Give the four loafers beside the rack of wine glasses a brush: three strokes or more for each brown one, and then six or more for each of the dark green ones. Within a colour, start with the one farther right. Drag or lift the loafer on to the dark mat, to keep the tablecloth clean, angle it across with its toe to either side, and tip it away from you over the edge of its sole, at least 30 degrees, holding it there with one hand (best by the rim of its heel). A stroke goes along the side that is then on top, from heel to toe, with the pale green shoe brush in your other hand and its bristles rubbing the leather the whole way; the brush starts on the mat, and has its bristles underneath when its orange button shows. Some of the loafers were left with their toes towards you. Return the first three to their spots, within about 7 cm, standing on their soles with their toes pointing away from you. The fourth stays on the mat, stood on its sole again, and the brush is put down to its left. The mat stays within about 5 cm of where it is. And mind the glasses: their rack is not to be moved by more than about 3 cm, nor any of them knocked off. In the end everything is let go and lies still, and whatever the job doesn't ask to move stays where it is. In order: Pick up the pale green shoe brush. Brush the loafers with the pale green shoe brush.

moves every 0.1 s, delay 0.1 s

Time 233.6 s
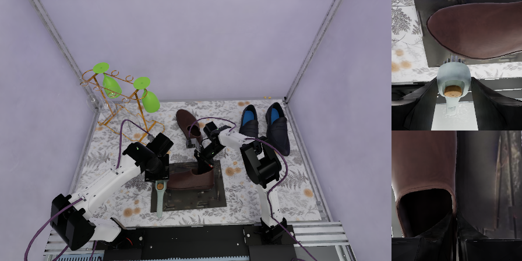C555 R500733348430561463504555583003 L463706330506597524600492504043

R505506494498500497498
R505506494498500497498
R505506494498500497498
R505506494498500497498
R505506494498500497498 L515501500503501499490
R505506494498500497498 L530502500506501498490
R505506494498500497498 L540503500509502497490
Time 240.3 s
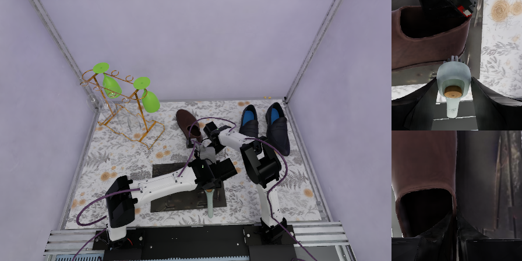C555 R500733348430561462504555583003 L514712329508586551599490502043

R505506495498500497498 L506531533505497498490
R505506495498500497498 L487528527503494503490
R505506495498500497498 L469520518501493508490
R505506495498500497498 L457506508500492511490
R505506495498500497498 L456506507500492512490
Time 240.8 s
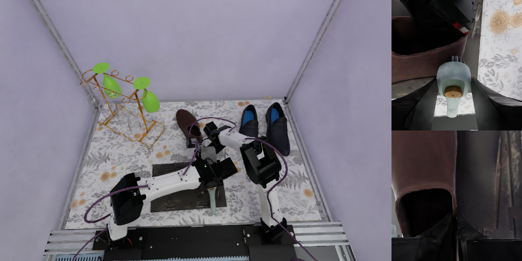C555 R500733348430561462503555583003 L515717335507585552599487507043

R505506495498500497498 L443505506497491514490
R505506495498500497498 L431505505494491516490
R505506495498500497498 L421506503491490518490
R505505495498500497498 L427507502491492518490
R505506495498500497497 L425510499488495517490
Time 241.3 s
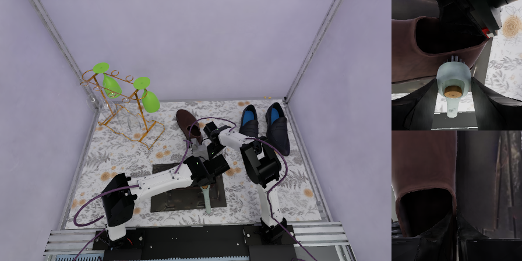C555 R500733348430561462503555583003 L504715335503587549598489515043

R505505495498500497498 L423513496486499515490
R505505495498500497498 L417513493483502514490
R505505495498500497498 L430513493486502514490
R505506495498500497498 L448514492488504514490
R505506495498500496498 L449517492489508512490
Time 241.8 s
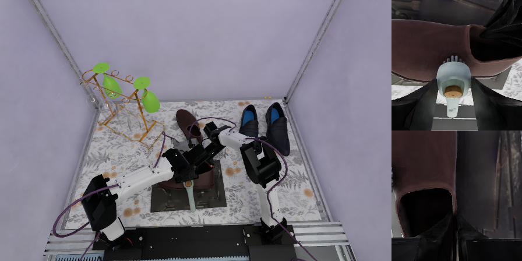C555 R500733349430561462503555583003 L488714336500592540598492519043

R505505495498500496498 L442518493488512508490
R505506495498500496498 L428519494486513506490
R505506495498500496497 L433519495488512509490
R505505495498500497498 L437523499491514509490
R505505495498500496497 L440527501493516508490
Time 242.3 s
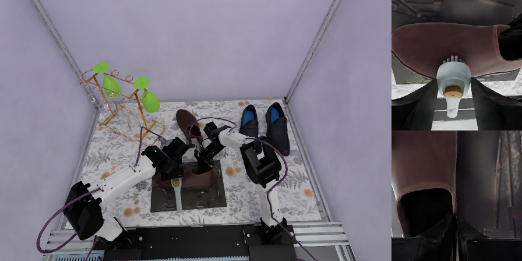C555 R500733349430560462503556583003 L476713337509594532598486513043

R505506495498500496497 L439528503493517505490
R505505495498500496497 L442527504495514507490
R505505495498500496497 L456504496496512509490
R505506495498500496497 L470478487498511509490
R505505495498500496497 L479476486499508507490
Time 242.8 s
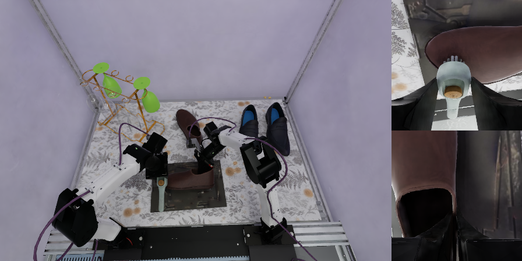C555 R500733349430560462503556583003 L460716337512596524599487502043

R505505495498500496497 L486478491500505504490
R505505495498500496497 L491488495501504502490
R505506495498500496497 L493497496499503502490
R505506495498500496497 L495498499
R505506495498500496497 L497498500
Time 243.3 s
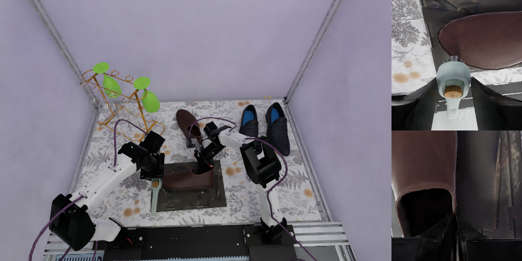C555 R500733349430560462503556583003 L457711334509597523600491499043

R505505495499500496497 L498498501
R505506495499500496497 L499498502
R505505495498500496497 L500498502
R505505495498500497497 L501498501
R505505495498500497497 L501498500
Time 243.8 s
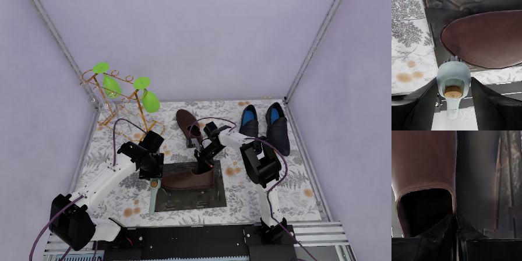C555 R500733349430560462503556583003 L456711335509597523600491497043

R505505495498500496498
R505505495499500496498
R505505495499500496497 L515496496504499499490
R505505495498500496497 L529492493508497498490
R504505495498500497497 L541489491511496498490
R504505495498500497497 L537490494510495498490
R504505495498500497498 L536492501510492498490
R504505495498500497497 L537496503510490498490
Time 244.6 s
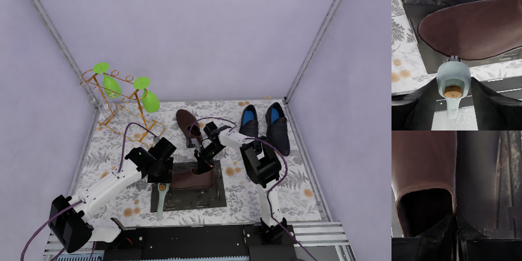C555 R500733348430560462503556583003 L468707330511595530599491493043

R504505495498500497497 L544498502510490499490
R504505495498500497497 L538502502508492499490
R504505495498500497498 L538506506508491499490
R504505495498500497497 L539507508508491499490
R504505495498500497497 L546507509510491499490
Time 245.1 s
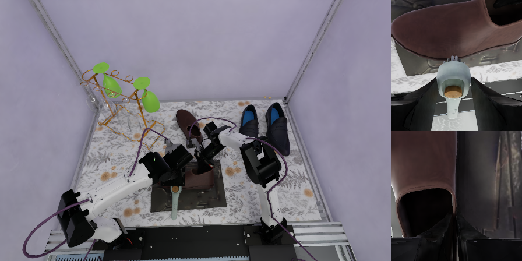C555 R500733348430560462503556583003 L481706329509592539600491498043

R504505495498500497497 L540506508508493499490
R504505495498500497498 L540507508509493498490
R504505495498500497497 L540507509510492498490
R504505495498500497498 L547507510512491498490
R504505495498500497498 L540508507510493499490
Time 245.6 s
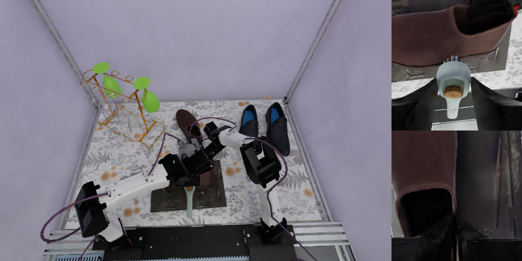C555 R500733348430560462503556583003 L496707330509588546600490500043

R504505495498500497498 L540510508510493499490
R504505495498500497497 L539509510510492499490
R504505495498500497498 L545509512512491498490
R504505495498500497498 L535510509510493499490
R504505495498500497497 L522522513508495500490
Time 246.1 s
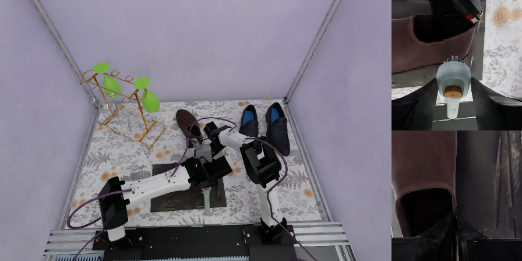C555 R500733348430560462503556583003 L512709331508584554599488503043

R504505495498500497498 L510532522506495500490
R504505495498500497498 L507539530505495500490
R504505495498500497497 L488536525503493505490
R504505495498500497498 L470527515501491510490
R504505495498500497498 L457514505500490512490
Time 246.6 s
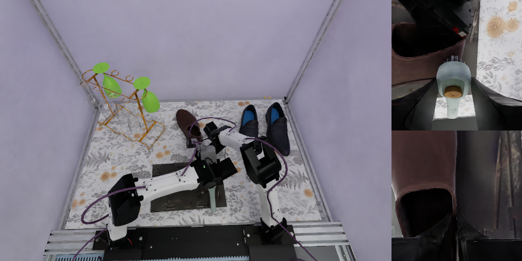C555 R500733348430560462503556583003 L514715336507582556599487506043

R504505495498500497498 L459510502501491512490
R504505495498500497498 L446509501498490514490
R504505495498500497497 L435509501495490516490
R504505495498500497498 L427510500492489517490
R504505495498500497497 L434511499492491516490
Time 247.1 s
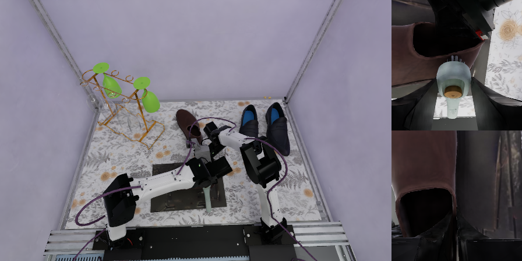C555 R500733348430560462503556583003 L507715336503584554599489512043

R504505495498500497498 L432514496489494515490
R504505495498500497497 L431516493487498514490
R504505495498500497498 L429516489484501511490
R504505495498500497498 L438515490486503512490
R504505495498500497498 L440517492487506509490
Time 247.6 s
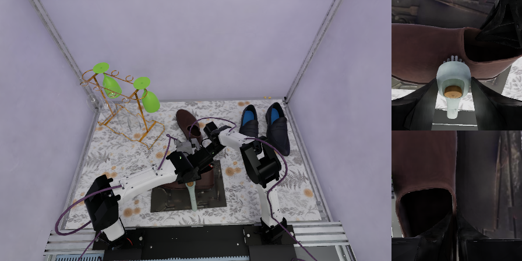C555 R500733348430560462503556583003 L487713337498590544598492519043

R504505495498500497498 L441520493487510507490
R504505495498500497497 L439521494487513504490
R504505495498500497498 L445521494490512507490
R504505495498500497498 L447525498492513507490
R504505495498500497498 L452527500493515504490
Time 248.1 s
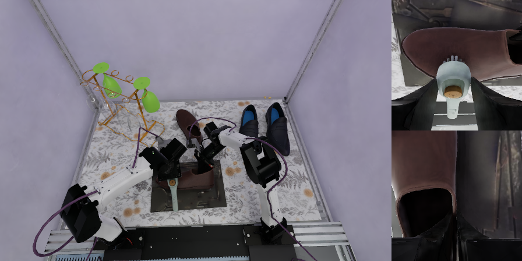C555 R500733349430560462503556583003 L471714337505593535599490512043

R504505495498500497498 L448528503494516501490
R504505495498500497498 L452527503495513504490
R504505495499500497498 L467503495496510506490
R504505495499500497498 L483477487497509505490
R504505495499500497498 L506472482500506504490
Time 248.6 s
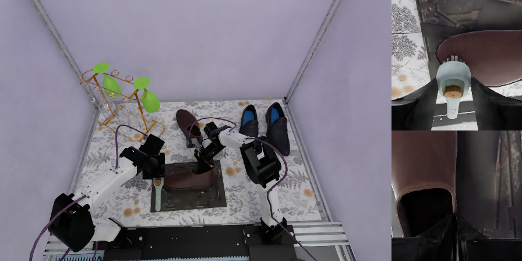C555 R500733349430560462503556583003 L458716338510595530599488503043

R504505494498500497498 L523473482503502501490
R504505494498500496498 L536485481504500501490
R504505494498500496498 L529498483501497502490
R504505495499500497498 L529501491503493502490
R504505495499500497497 L532504496504491502490
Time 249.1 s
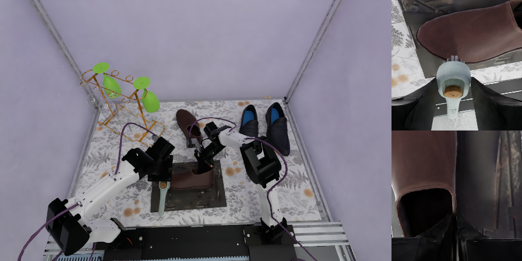C555 R500733349430560462503556583003 L468706331513593534599488494043

R504505495499500497497 L540505497506491502490
R504505494498500496498 L534505498505493501490
R504505494498500496498 L534506502506492500490
R504505494498500496498 L537506506507491500490
R504505495499500497498 L546506508509491500490
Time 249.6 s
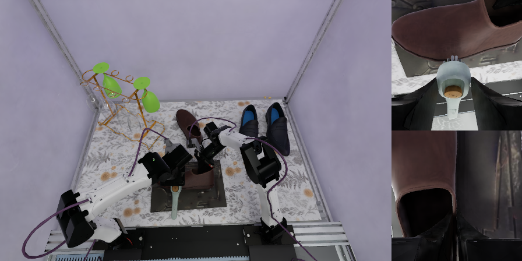C555 R500733349430560462503556583003 L481706329510591539599490498043

R504505495499500497498 L540507506508493499490
R504505495499500497498 L539508507509492499490
R504505495499500496498 L539508508510491499490
R504505494498500496498 L547507510511491498490
R504505494498500496498 L539509508509493499490
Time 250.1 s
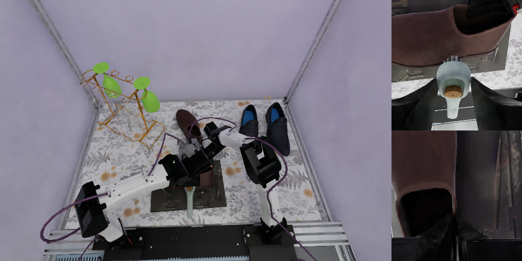C555 R500733348430560462503556583003 L496707330509588547599490500043

R504505495499500497498 L538510507509493499490
R504505495499500497498 L539508509511492499490
R504505495499500497498 L546508511513492498490
R504505495498500496498 L536510509510493500490
R504505494498500496498 L522523514507494500490
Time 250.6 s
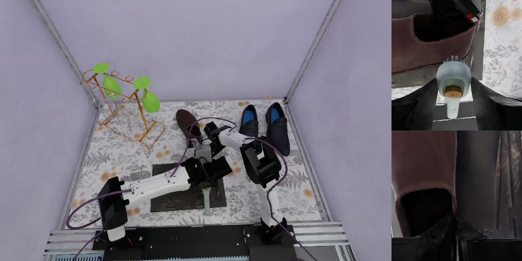C555 R500733348430560462503556583003 L512709331509583554599488502043

R504505495499500496497 L510532523505495500490
R504505495499500496498 L505539530505495500490
R504505495499500497498 L487535524503493505490
R504505495499500497498 L471526514502492510490
R504505495499500496498 L458514505501490512490
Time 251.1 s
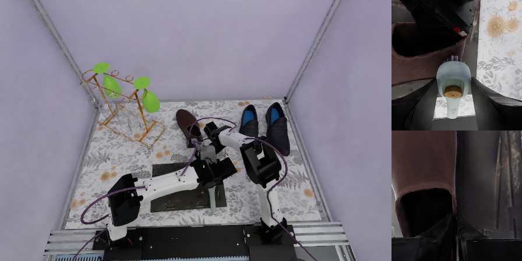C555 R500733348430560462503556583003 L513716336507583556599488506043

R504505495498500496498 L460510502501491512490
R504505495498500496498 L447509502498490514490
R504505495499500496498 L436509501495490516490
R504505495499500497498 L427509500492489517490
R504505495499500496498 L434511499492491516490
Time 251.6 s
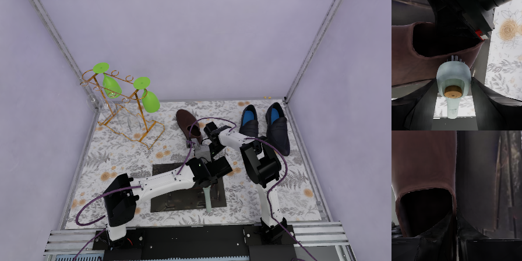C555 R500733348430560462503556583003 L505714336502584554599490513043

R504505495499500496498 L432514496489494515490
R504505495499500496498 L432516493487498513490
R504505495499500496498 L429516489484501511490
R504505495499500496498 L439515490486503511490
R504505495499500496498 L441517492487506509490
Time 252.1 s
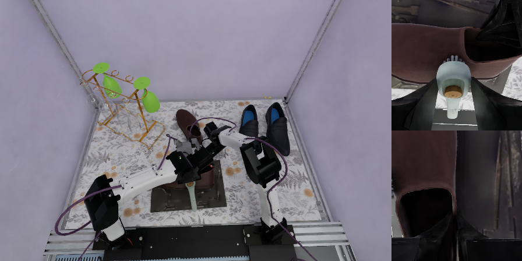C555 R500733349429560462503556583003 L487713337498590544598492519043

R504505495499500496498 L442520493488510507490
R504505495499500496498 L438521494487513504490
R504505495499500496498 L444520495490511507490
R504505495499500496498 L446525498492513507490
R504505495499500496498 L453527500493515504490
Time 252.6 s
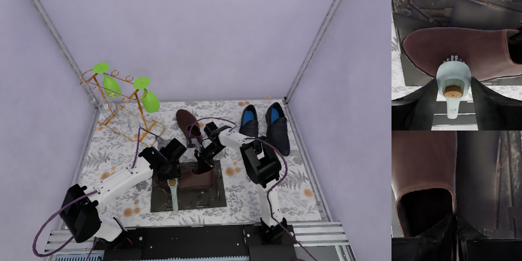C555 R500733349429560462503556583003 L471713337505593535599490512043

R504505495499500496498 L451528502494516502490
R504505495499500496498 L453527503495513504490
R504505495499500496497 L467503495496511505490
R504505495499500496497 L481478488497509505490
R504505495499500496498 L489476486498506504490
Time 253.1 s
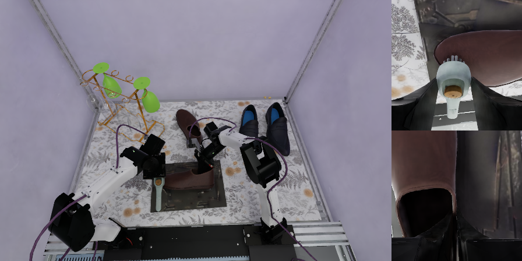C555 R500733349429560462503556583003 L457715337510595530599489501043

R504505495499500496498 L494480490499504502490
R504505495499500496498 L496495492498502502490
R504505495499500496497 L496505493496501503490
R504505495499500496497 L498506496497501502490
R504505495499500496498 L499505498
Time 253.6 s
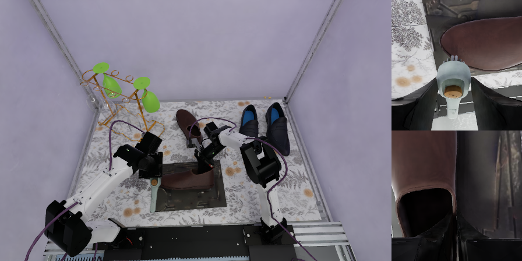C555 R500733349429560462503556583003 L456709335510595530599490499043

R504505495499500496498 L500505499
R504505495499500496498 L500504499
R504505495499500496498 L500504499
R504505495499500496498 L500504499
R504505495499500496498 L500503499
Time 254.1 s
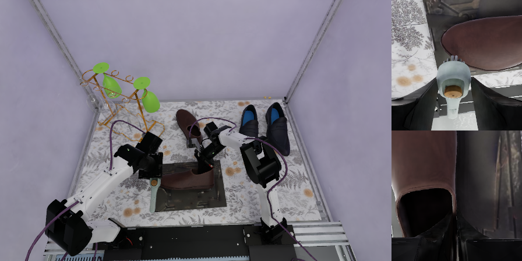C555 R500733349429560462503556583003 L456710335510595529600490498043

R504505495499500496497 L500502499
R504505495499500496498
R504505495499500496497
R504505495499500496498
R504505495499500496498
R504505495499500496497
R504505495499500496498
R504505495499500496497
R504505495499500496497
